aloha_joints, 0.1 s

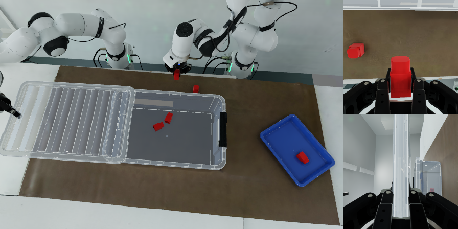R joints -45 52 -18 -72 92 56 -32, 573 -751 207, 47 87 11, 2 12 -99, 15. L joints -29 -17 -30 -130 -13 119 -49, 255 -4 180, -3 -8 -100, 1 -100 8, 31. Camera 979 30 1286, -40 -3 -92, -8 100 0
[-0.509, -0.293, -0.527, -2.274, -0.233, 2.074, -0.852, 0.36, -0.785, 0.901, -0.322, -1.262, 1.609, 0.978, -0.553, 0.17]

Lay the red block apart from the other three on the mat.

[-0.496, -0.203, -0.572, -2.480, -0.207, 2.381, -0.862, 0.00, -0.785, 0.901, -0.322, -1.262, 1.609, 0.978, -0.553, 0.01]
